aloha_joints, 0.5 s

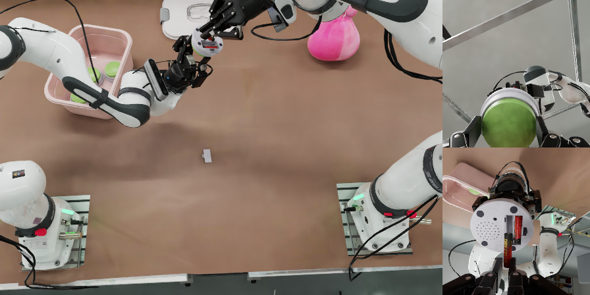R joints 32 -16 11 -122 59 127 85, 328 -9 488, -12 79 -60, -96 -25 -14, 9. L joints 12 61 -57 -122 -105 79 -150, 345 5 412, 1 -50 87, -91 -37 -20, 66. Camera -272 -23 1195, 39 -1 -92, -5 -100 -1
[0.214, 1.061, -0.991, -2.134, -1.840, 1.379, -2.623, 0.79, 0.563, -0.279, 0.189, -2.131, 1.035, 2.215, 1.489, 0.11]

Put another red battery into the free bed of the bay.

[0.215, 1.061, -0.991, -2.135, -1.840, 1.379, -2.623, 0.33, 0.562, -0.270, 0.189, -2.137, 1.033, 2.213, 1.478, 0.00]
